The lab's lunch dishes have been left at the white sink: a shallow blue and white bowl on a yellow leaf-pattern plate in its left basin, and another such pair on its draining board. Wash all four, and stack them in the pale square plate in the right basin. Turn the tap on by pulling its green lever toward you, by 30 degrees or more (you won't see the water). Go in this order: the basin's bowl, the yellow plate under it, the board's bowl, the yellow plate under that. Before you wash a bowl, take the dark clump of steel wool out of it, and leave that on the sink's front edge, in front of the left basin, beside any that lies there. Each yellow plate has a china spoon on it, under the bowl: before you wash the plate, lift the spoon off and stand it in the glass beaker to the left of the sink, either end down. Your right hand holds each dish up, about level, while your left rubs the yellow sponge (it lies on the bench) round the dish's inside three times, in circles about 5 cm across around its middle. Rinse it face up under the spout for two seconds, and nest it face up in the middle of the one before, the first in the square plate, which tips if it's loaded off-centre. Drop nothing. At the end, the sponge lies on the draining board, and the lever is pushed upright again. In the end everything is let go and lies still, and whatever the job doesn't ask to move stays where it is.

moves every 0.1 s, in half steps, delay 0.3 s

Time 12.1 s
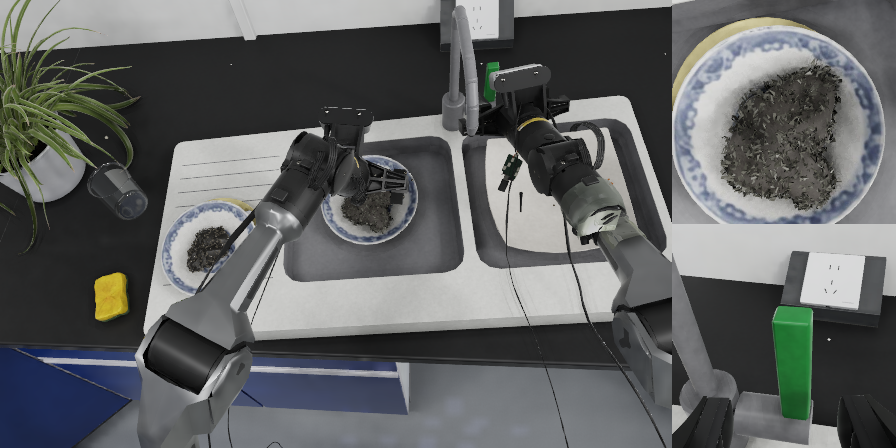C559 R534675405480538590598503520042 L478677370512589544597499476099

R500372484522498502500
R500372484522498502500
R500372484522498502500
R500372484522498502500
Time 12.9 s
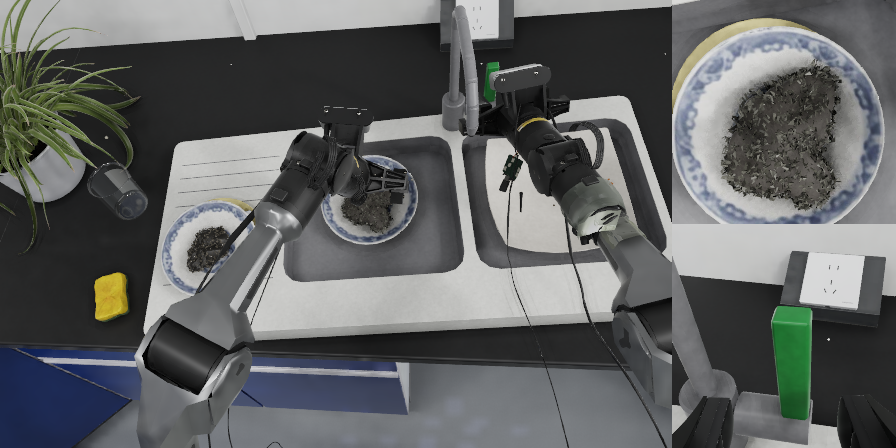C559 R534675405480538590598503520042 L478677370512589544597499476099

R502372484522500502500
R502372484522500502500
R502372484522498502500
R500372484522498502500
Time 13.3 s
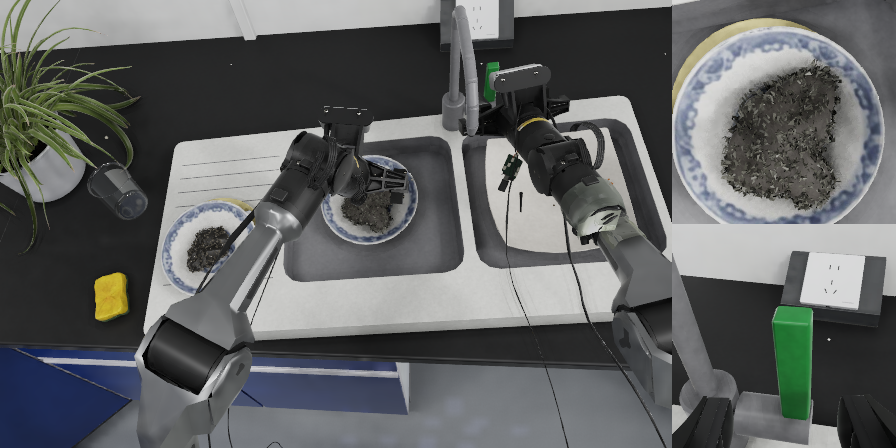C559 R534675405480538590598503520042 L478677370512589544597499476099

R500372484522498500500
R500372484522498502500
R502372484522498502500
R502372484522498502500
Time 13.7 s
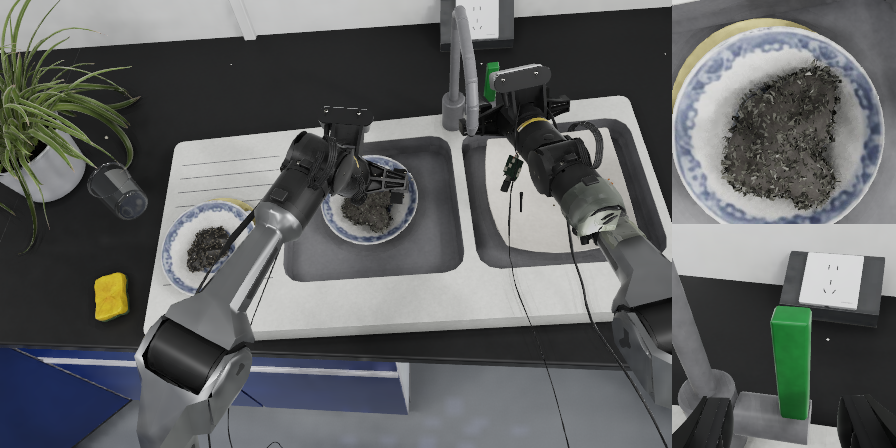C559 R534675405481538590598503520042 L478677370512589544597499476099

R502372484522500502500
R502372486522500502500
R502372486522500502500
R502372484522500502500
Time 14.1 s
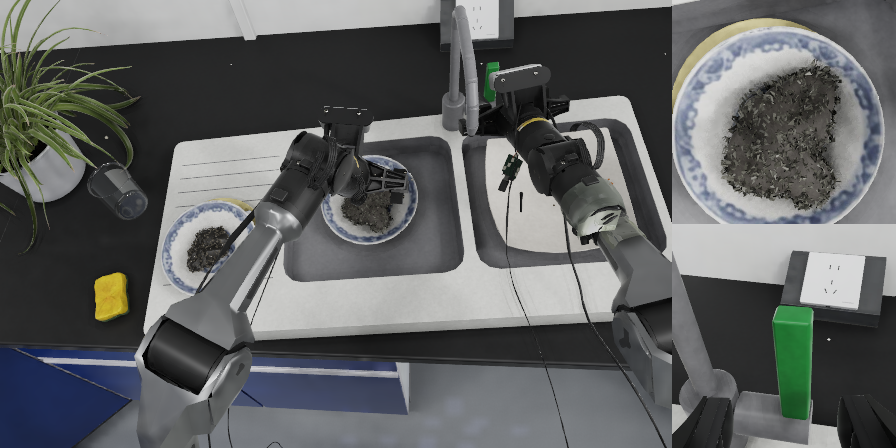C559 R534675405480538590598503520042 L478677370512589544597499476099

R502372484522498502500
R500372484522498502500
R500370484522498502500
R500372484522498502500
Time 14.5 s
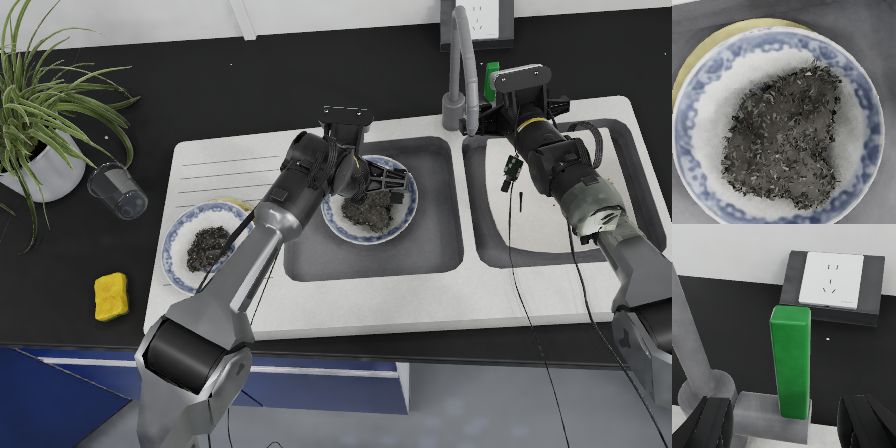C559 R534675405481538590598503520042 L478677370512589544597499476099

R502372484522498502500
R502372484522498502500
R502372484522500502500
R502372484522500502500
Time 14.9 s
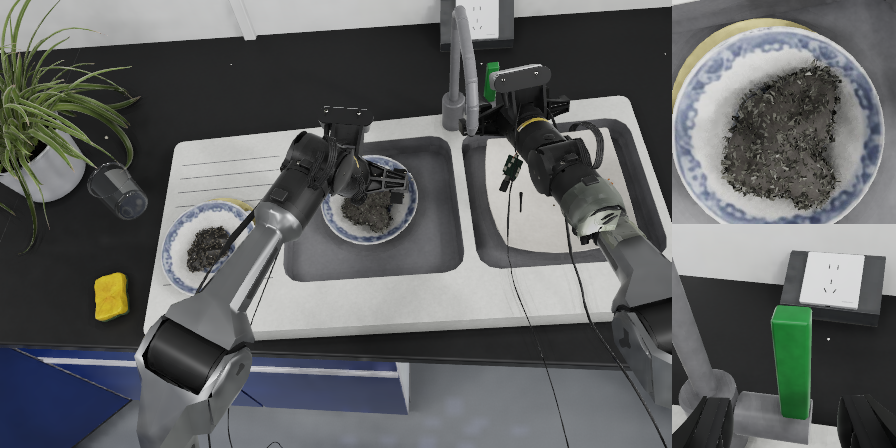C559 R534675405480538590598503520042 L478677370512589544597499476099

R502372484522500502500
R502372484522500502500
R502372484522498502500
R500372484522498502500
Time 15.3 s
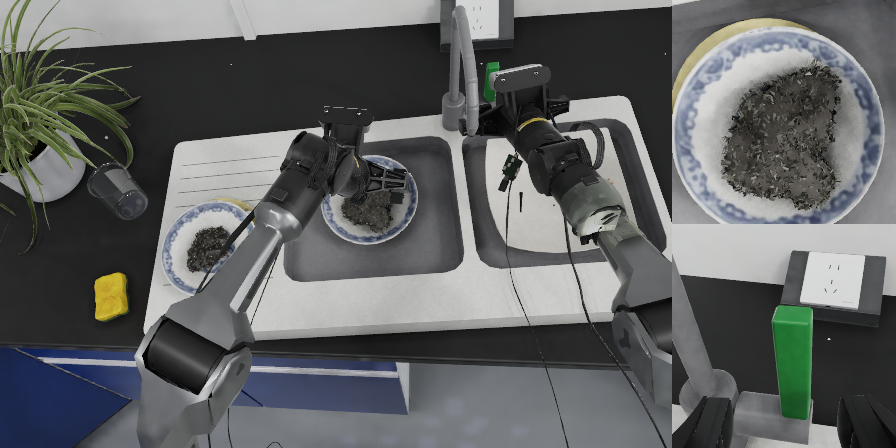C559 R534675405480538590598503520042 L478677370512589544597499476099

R500370484522498500500
R500372484522498502500
R502372484522498502500
R500370484524498501500
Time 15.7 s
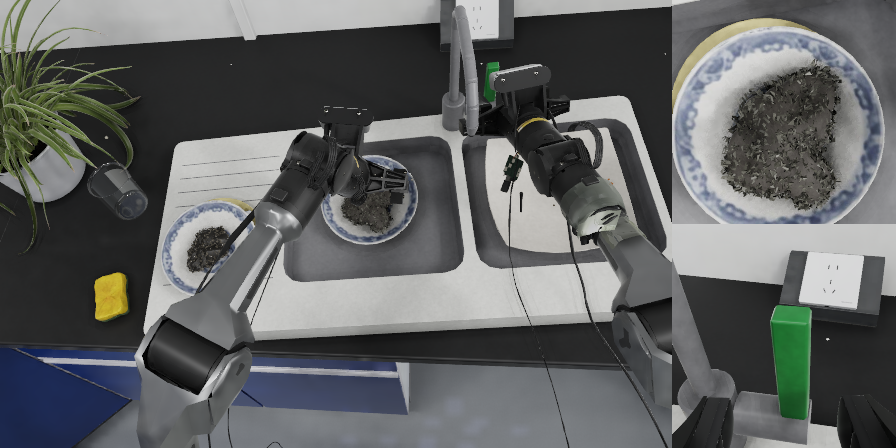C559 R534675405481538590598503520042 L478677370512589544597499476099

R502370486524500501500
R502370486522500502500
R502370484522500502500
R502370484522500502500
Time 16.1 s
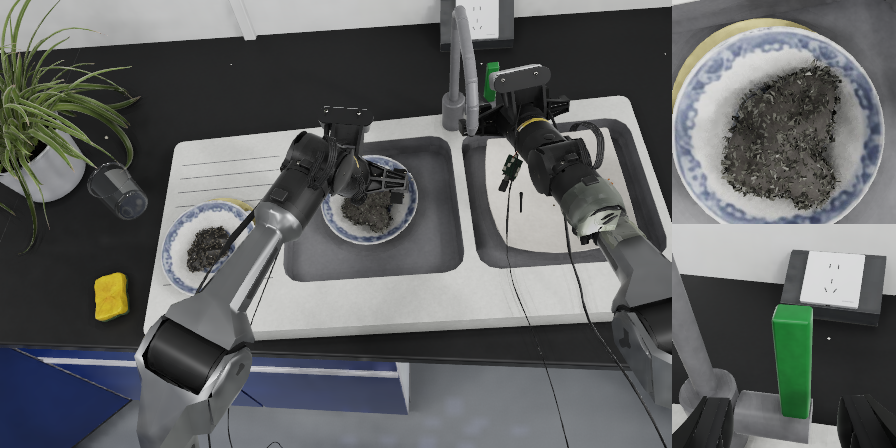C559 R534675405480539590598503520042 L478677370512589544597499476099

R500372484522498502500
R500372484524498501500
R500370484524498501500
R500370484522498502500
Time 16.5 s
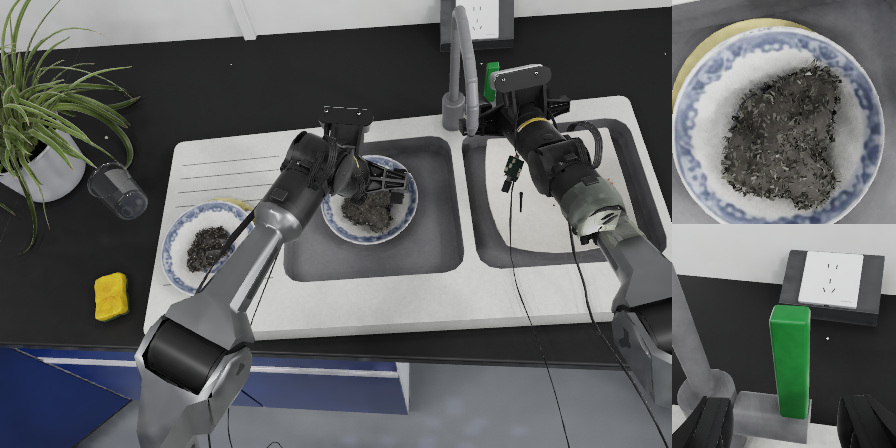C559 R534675405481539590598503520042 L478677370512589544597499476099

R500370484522498502500
R500370484522498502500
R502370484522498502500
R502372484522500502500
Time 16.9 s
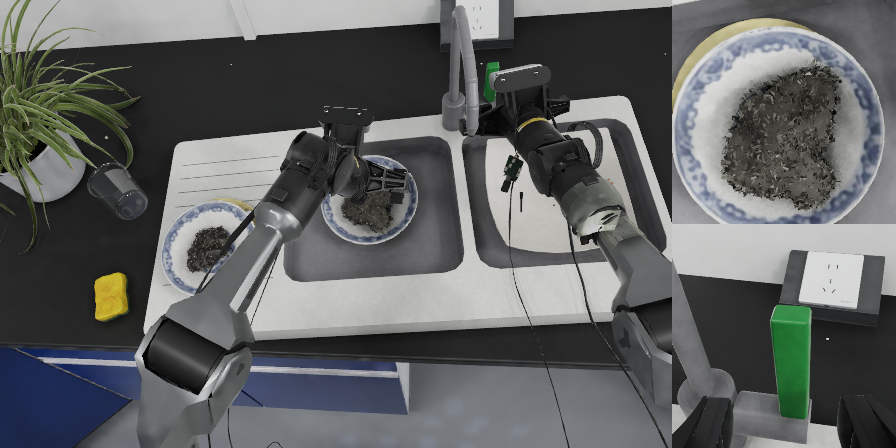C559 R534675405481539590598502520042 L478677370512589544597499476099

R502370484524500501500
R502370484522500502500
R500370484522498502500
R500370484524498501500
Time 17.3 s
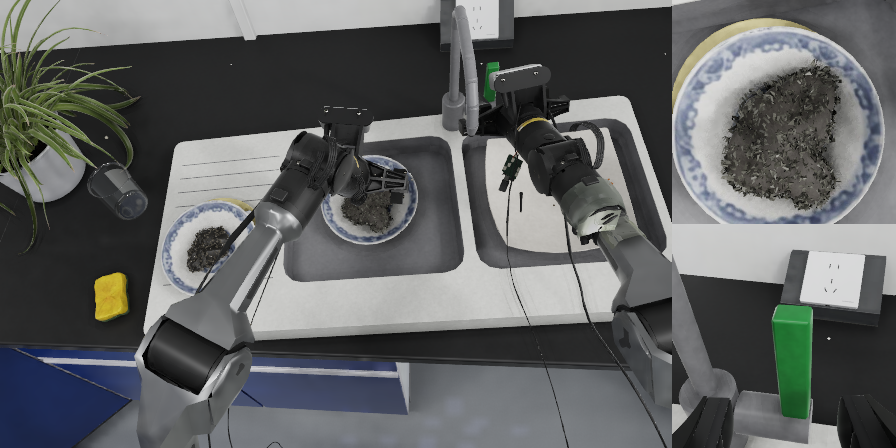C559 R534675405480539590598503520042 L478677370512589544597499476099

R500372484524498501500
R500370484522498502500
R500370484522498502500
R500370484522498502500
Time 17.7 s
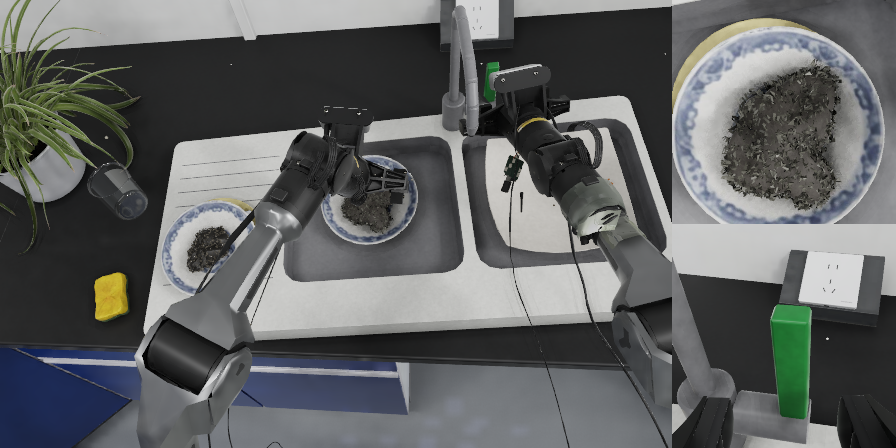C559 R534675405481539590598502520042 L478677370512589544597499476099

R502370484522500502500
R502370484522500502500
R502370484523500504500
R500370484522498502500
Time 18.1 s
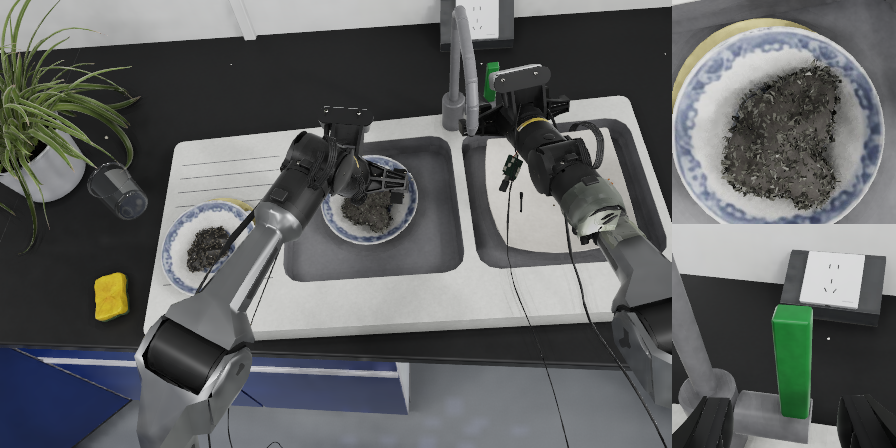C559 R534675405480539590598502520042 L478677370512589544597499476099

R500370484524498501500
R500370484524498501500
R500370484522498502500
R500370484524498501500
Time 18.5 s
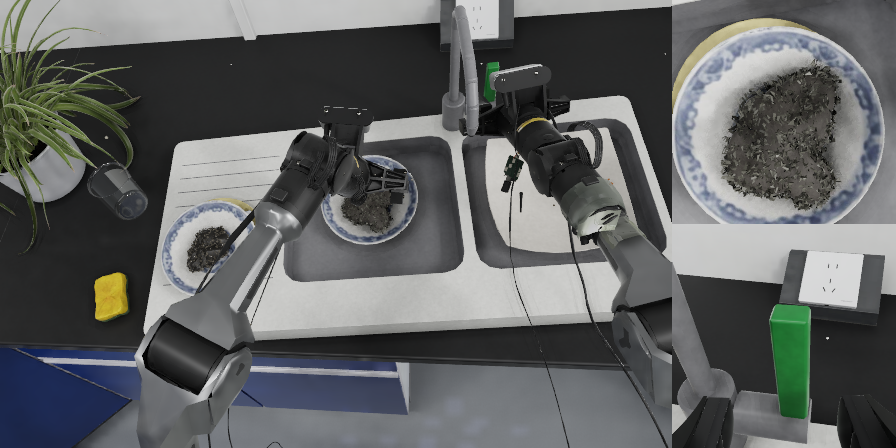C559 R534675405481539590598503520042 L478677370512589544597499476099

R502370484524498501500
R502370484522500502500
R502370486522500502500
R502370486523500504500
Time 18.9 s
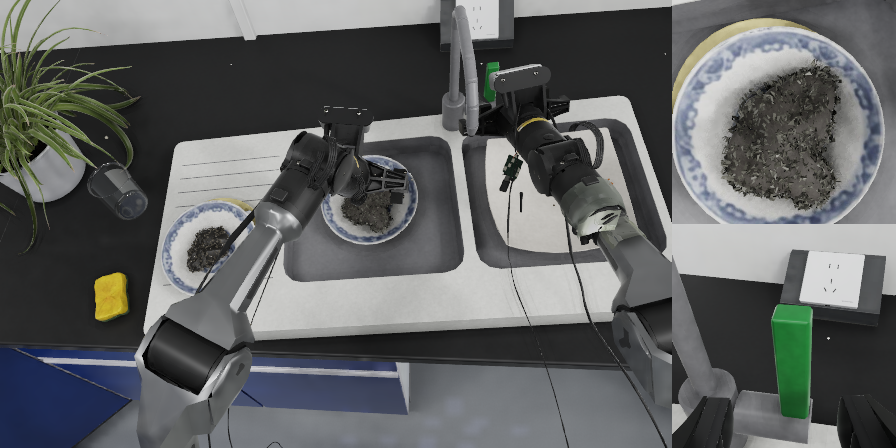C559 R534675405480539590598502520042 L478677370512589544597499476099

R502370484524500501500
R500370484524498501500
R500372484524498501500
R500372484522498502500
